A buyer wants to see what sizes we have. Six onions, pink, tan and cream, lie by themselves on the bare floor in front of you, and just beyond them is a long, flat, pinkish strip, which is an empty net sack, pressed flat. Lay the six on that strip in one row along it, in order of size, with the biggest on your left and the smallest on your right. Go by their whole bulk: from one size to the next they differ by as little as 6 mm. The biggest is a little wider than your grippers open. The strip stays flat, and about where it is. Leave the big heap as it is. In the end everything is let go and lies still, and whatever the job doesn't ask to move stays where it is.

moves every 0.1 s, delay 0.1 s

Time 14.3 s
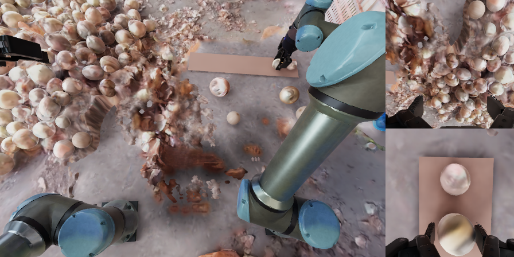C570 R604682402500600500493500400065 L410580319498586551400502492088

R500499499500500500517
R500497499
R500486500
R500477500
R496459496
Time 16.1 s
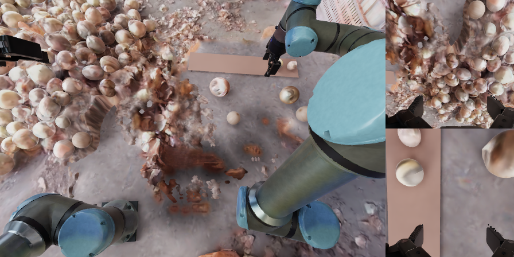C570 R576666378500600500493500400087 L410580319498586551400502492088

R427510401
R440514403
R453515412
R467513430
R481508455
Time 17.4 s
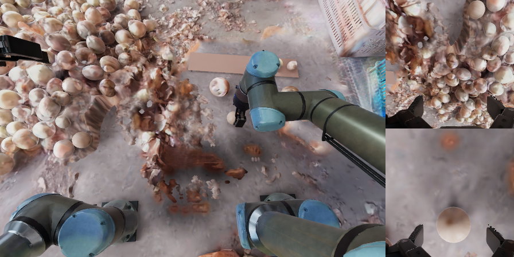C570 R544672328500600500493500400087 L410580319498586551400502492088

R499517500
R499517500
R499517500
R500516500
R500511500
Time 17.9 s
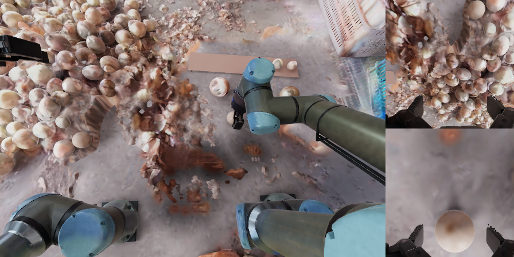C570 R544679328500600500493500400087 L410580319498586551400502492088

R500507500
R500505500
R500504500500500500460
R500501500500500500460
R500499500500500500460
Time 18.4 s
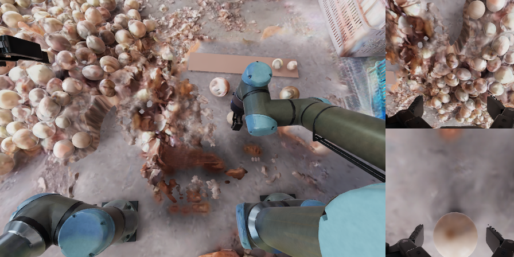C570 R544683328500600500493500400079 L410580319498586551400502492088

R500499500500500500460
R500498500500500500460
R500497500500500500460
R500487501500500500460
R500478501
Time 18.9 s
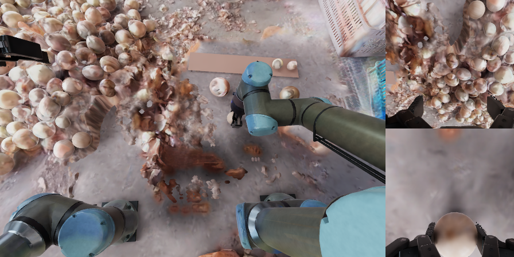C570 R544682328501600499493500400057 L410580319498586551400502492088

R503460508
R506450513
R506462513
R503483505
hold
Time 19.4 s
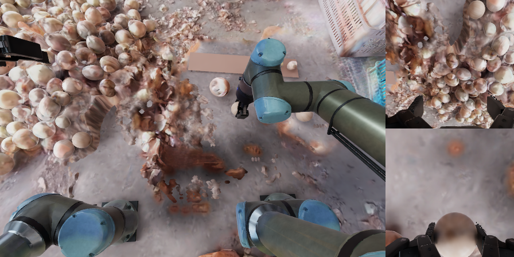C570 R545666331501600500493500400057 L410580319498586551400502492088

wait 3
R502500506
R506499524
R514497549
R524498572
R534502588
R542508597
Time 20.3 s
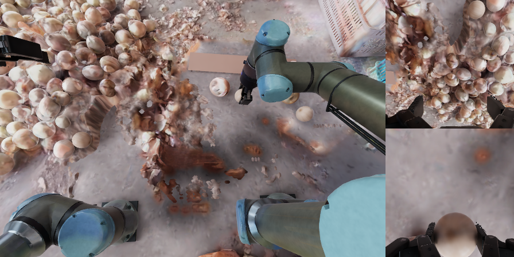C570 R551665350501600500493500400057 L410580319498586551400502492088

R550514600
R555520594
R556525585
R551526570
R542523553
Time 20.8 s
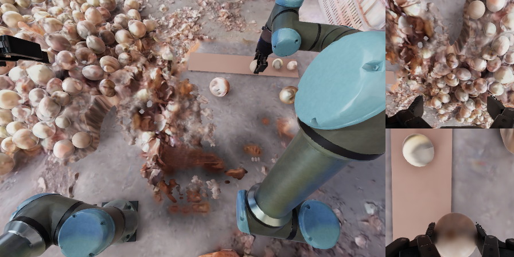C570 R574673392501600500493500400057 L410580319498586551400502492088

R527516532
R512508515
R503502504
hold
hold
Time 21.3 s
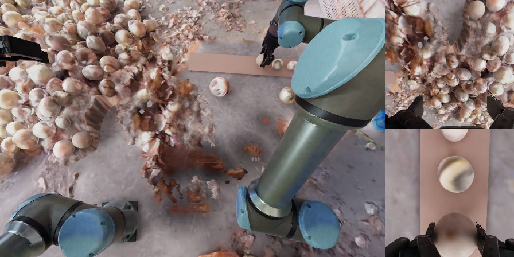C570 R583678403501600500493500400057 L410580319498586551400502492088

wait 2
R500507500
R500513500
R500511500
R500506499500500501531
R500503499500500501531
R500502499500500500531
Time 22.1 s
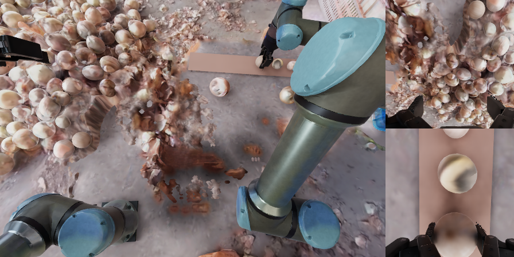C570 R584681403500600500493500400061 L410580319498586551400502492088

R500501499500500500524
R500499499500500500511
R499497499
R500487500
R500477500
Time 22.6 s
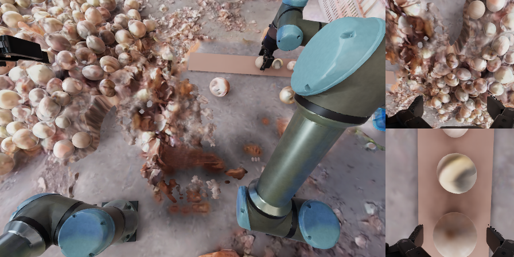C570 R583681403500600500493500400088 L410580319498586551400502492088

R504459495
R507448488
R506461490
R503482496
hold
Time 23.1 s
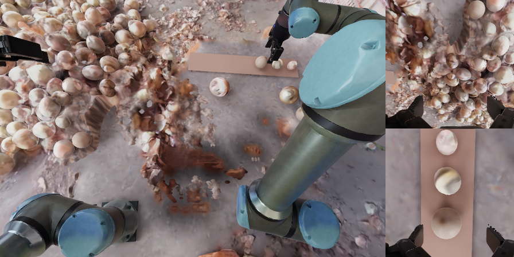C570 R585665400500600500493500400088 L410580319498586551400502492088

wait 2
R505499496
R519498483
R538497464
R554497445
R560499429
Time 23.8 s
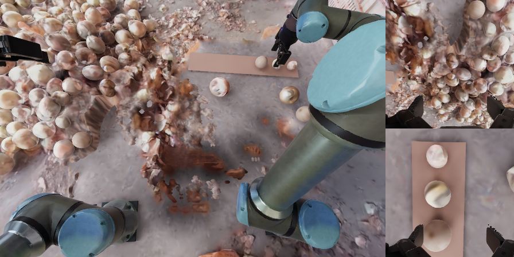C570 R594665392500600500493500400088 L410580319498586551400502492088

R560501417
R553504409
R543507408
R531511412
R520512423
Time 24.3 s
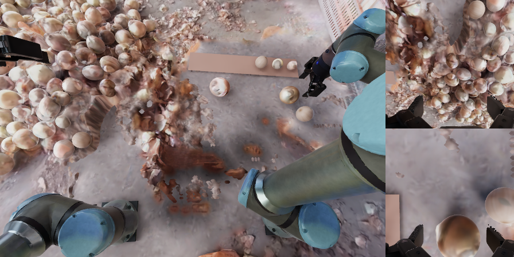C570 R618666354500600500493500400088 L410580319498586551400502492088

R511511440
R505507463
R502503484
R500501496
hold
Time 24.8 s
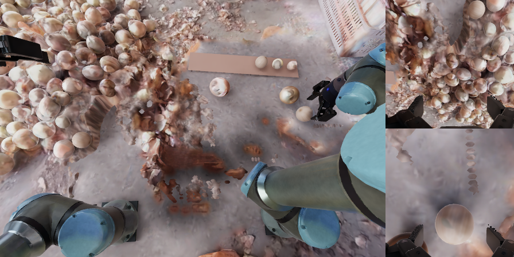C570 R622670333500600500493500400088 L410580319498586551400502492088

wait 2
R499506499
R499512499
R499517499
R500517500
R500517500
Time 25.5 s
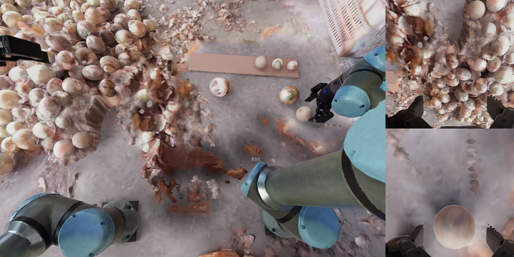C570 R622674333500600500493500400088 L410580319498586551400502492088

R499517500
R499518499
R499513499
R499509499
R500506500
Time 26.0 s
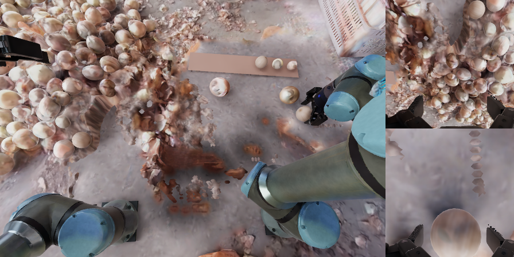C570 R622680333500600500493500400088 L410580319498586551400502492088

R500504500500500500460
R500502500500500500460
R499500499500500500460
R499499499500500500460
R499498500500500500460
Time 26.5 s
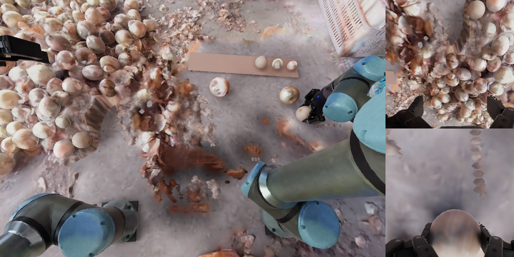C570 R622681333500600500493500400066 L410580319498586551400502492088

R500497500499500500460
R500487500500500500460
R501476501
R499456502
R498444504
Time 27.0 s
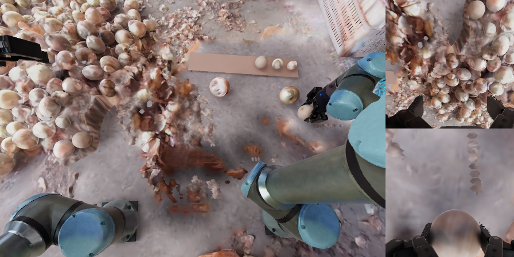C570 R622676333500600500493500400066 L410580319498586551400502492088

R491437512
R486440519
R478448527
R476454530
R483473521
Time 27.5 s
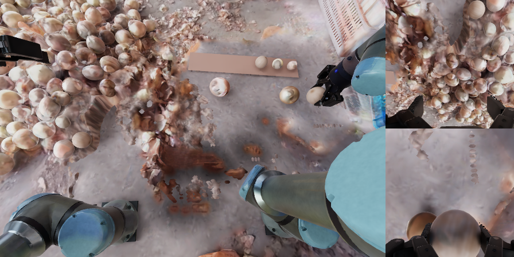C570 R616650340500600500493500400066 L410580319498586551400502492088

R493489509
hold
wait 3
R498501507
R490503528
R477508558
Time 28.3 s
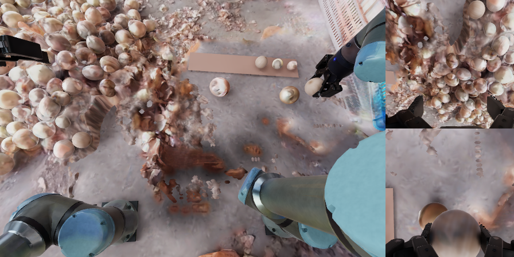C570 R612646345500600500493500400066 L410580319498586551400502492088

R460516585
R441527600
R423538604
R410547596
R407550579
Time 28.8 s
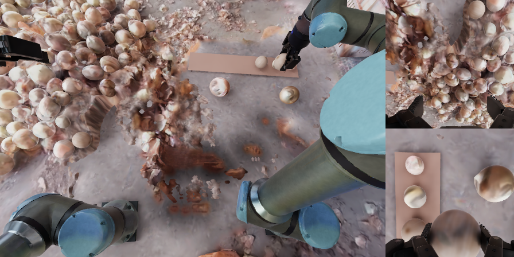C570 R589657384500600500493500400066 L410580319498586551400502492088

R418545558
R443531535
R474515516
R493504504
R500500501
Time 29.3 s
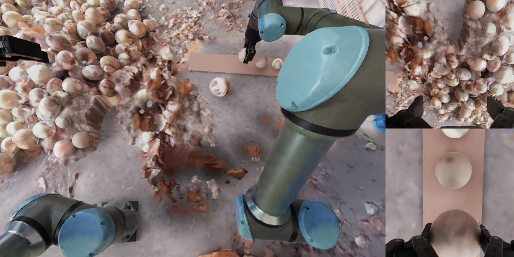C570 R561672404500600500493500400066 L410580319498586551400502492088

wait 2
R500505500
R500511500
R500517500
R500518500
R500518500
R500513500
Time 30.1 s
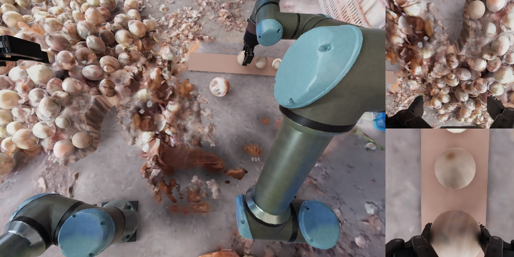C570 R561677404500600500493500400066 L410580319498586551400502492088

R500508499499500500522
R500504499499500500522
R500502499500500500522
R500500501500500500516
R500498500
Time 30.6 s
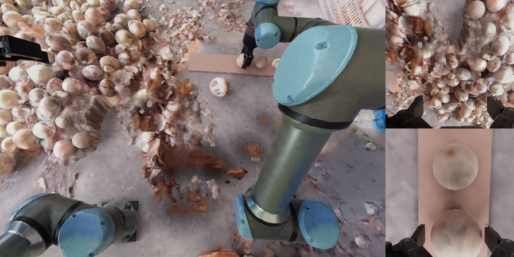C570 R561680404500600500493500400085 L410580319498586551400502492088

R500496500
R500488500
R500478500
R505459496
R510448491
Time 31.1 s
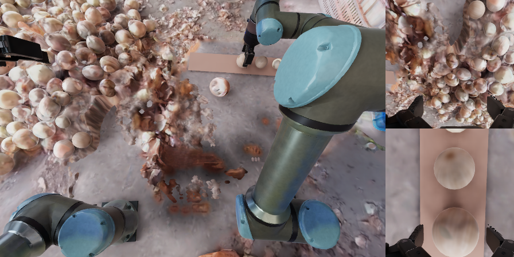C570 R561675404500600499493499400087 L410580319498586551400502492088

R509461492
R504483497
hold
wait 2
R509500495
R531499482
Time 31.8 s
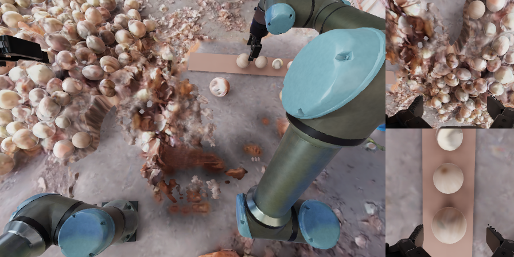C570 R564664402500600499493499400087 L410580319498586551400502492088

R558498462
R578498441
R584501425
R578504416
R564507418
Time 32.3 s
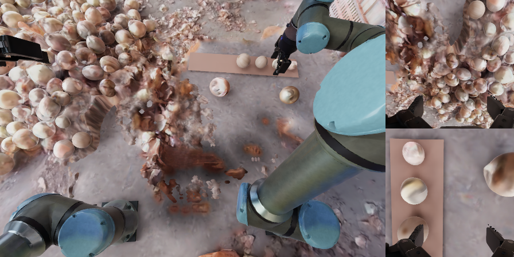C570 R592664379500600499493499400087 L410580319498586551400502492088

R546507429
R527506453
R511502479
R502500495
hold
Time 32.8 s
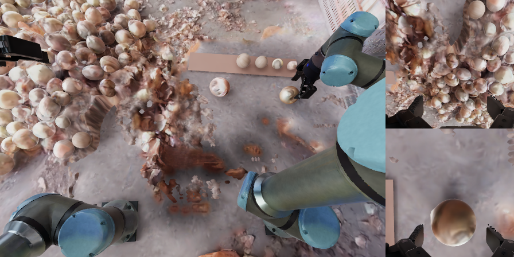C570 R608667356500600499493499400087 L410580319498586551400502492088

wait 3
R500506500
R500512500
R500518500
R500518500
R500515500
R500514500
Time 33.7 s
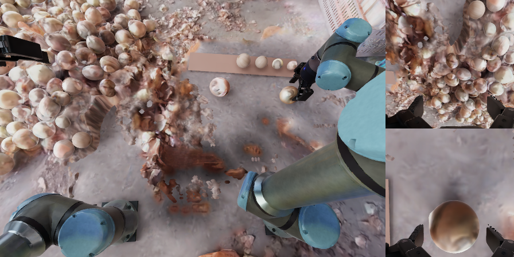C570 R608672356500600500493500400087 L410580319498586551400502492088

R500515500
R500517500
R500518500
R500514499
R500511499
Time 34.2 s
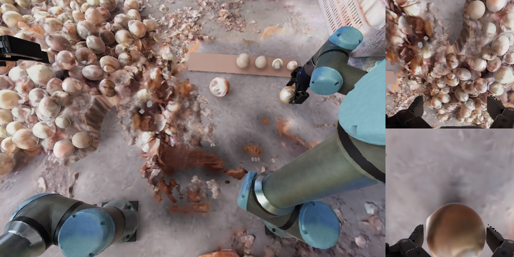C570 R609679356500600500493500400087 L410580319498586551400502492088

R500507499
R500505500500500500460
R500502500500500500460
R500500500500500500460
R500499500500500500460
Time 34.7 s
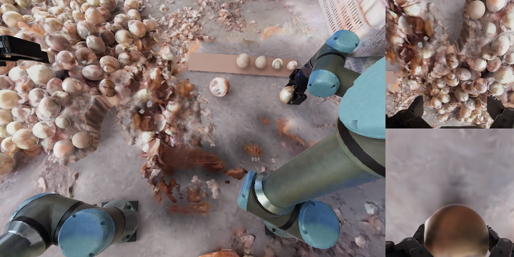C570 R609681356500600500493500400080 L410580319498586551400502492088

R500498501500500500460
R500496501500500500460
R500486501
R501476501
R499456503
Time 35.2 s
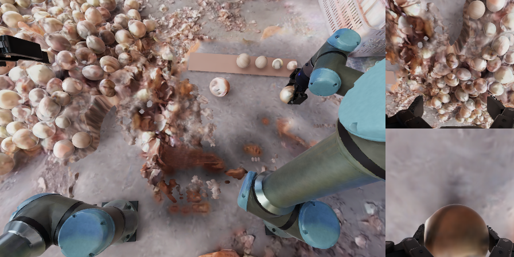C570 R608678356500600499493499400080 L410580319498586551400502492088

R498444504
R489437510
R481440515
R472447521
R469453523
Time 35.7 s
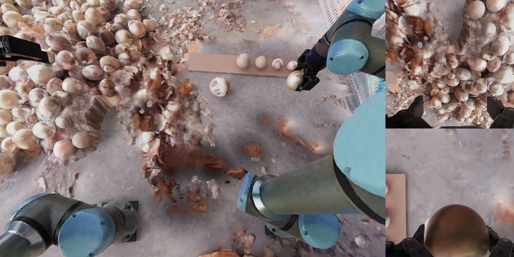C570 R604654359500600499493499400080 L410580319498586551400502492088

R479473516
R491488508
hold
hold
R495501508
R480505528
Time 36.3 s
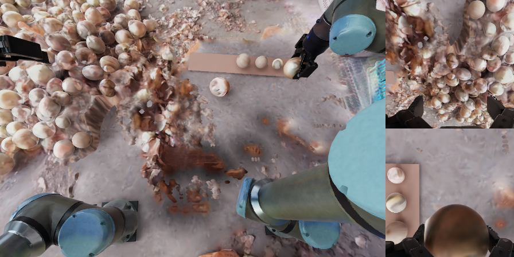C570 R597645364500600500493500400080 L410580319498586551400502492088

R455513554
R428523575
R405533581
R390542576
R388545562
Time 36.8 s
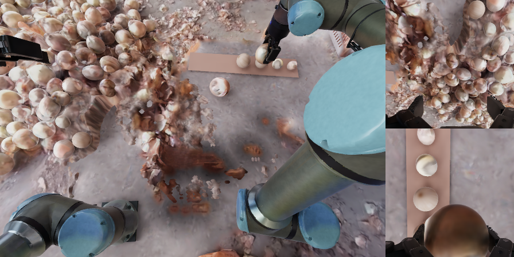C570 R569654391500600500493500400080 L410580319498586551400502492088

R402542543
R432529525
R468514510
R492503503
hold
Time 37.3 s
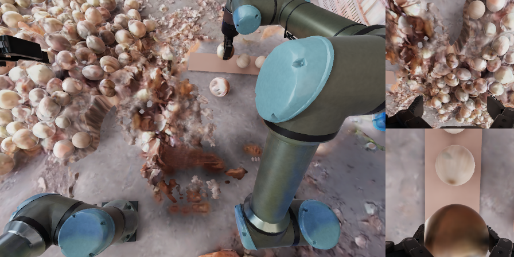C570 R536668406500600500493500400080 L410580319498586551400502492088

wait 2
R500506500
R500512500
R500518499
R500518499
R500518499
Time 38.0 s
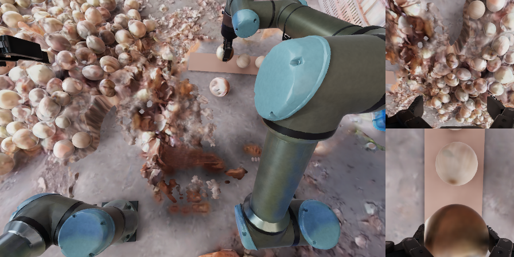C570 R536671406500600500493500400080 L410580319498586551400502492088

R500518499
R500519499
R500517499
R500512499500500500514
R500507498500500500506
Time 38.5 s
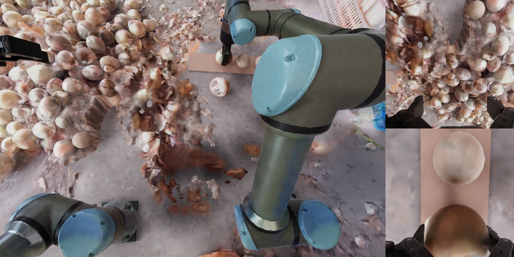C570 R536679406500600500493500400080 L410580319498586551400502492088

R500503498500500500506
R500501498
R500500499
R500498499
R500487499
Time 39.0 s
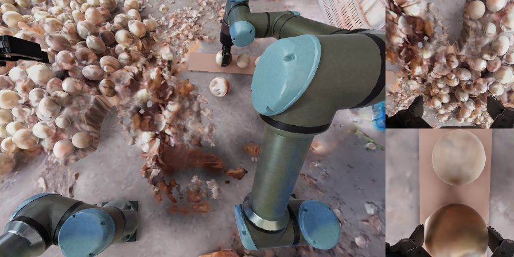C570 R536680406500600500493500400086 L410580319498586551400502492088

R500476499
R500455498
R499444496
R496437487
R494440478
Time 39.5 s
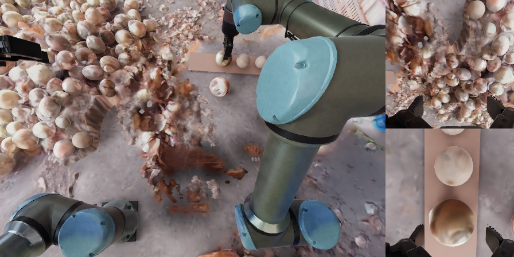C570 R536664405500600500493500400086 L410580319498586551400502492088

R491447467
R490454462
R493474473
R497489488
hold
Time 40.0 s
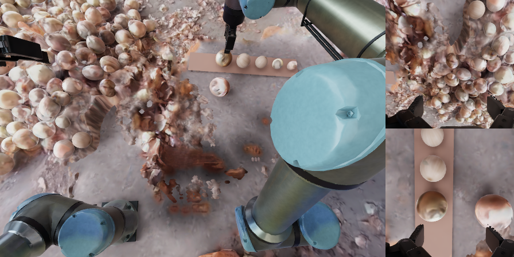C570 R533644393500600500493500400086 L410580319498586551400502492088

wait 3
R499502498
R496507497501501498500
R492513494504502495500
R488518491508503493500
R486521486511504492500
R485521482513506491500
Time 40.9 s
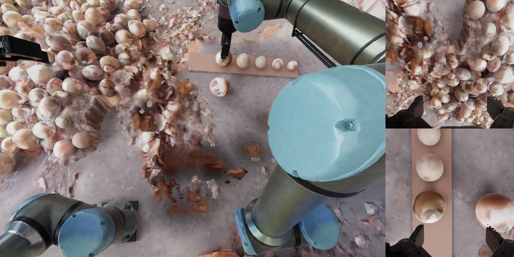C570 R530649390506600506490507401086 L410580319498586551400502492088

R484522478515507491500
R484520473517508491500
R484518468519508492500
R486514463521509494500
R490510460521508496500
